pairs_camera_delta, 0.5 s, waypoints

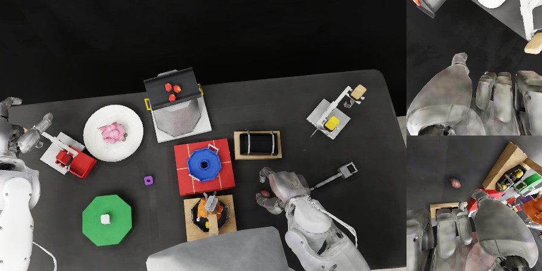R 159 144 1027, -34 20 92, -30 90 -30, 30, tips -42 -75 198, -39 -112 197, -19 -77 100, 0 -79 94, 19 -84 81. L -405 -51 904, 35 -47 81, -90 -40 16, 74, tips -54 58 200, -53 144 200, -17 76 101, 2 78 95, 21 81 85. Camera 1073, 0 -32 -95

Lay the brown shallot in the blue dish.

R: position x=+18 y=+9 z=+4 rotation rx=-0.4 ry=+1.9 rz=+2.1 grip=+2 index index_x=+0 index_y=+0 index_z=+0 | L: position x=+0 y=+0 z=+0 rotation rx=+0.0 ry=+0.0 rz=+0.0 grip=+3 thumb thumb_x=+0 thumb_y=+1 thumb_z=+0 index index_x=+0 index_y=+0 index_z=+0 ring ring_x=+0 ring_y=+0 ring_z=+0
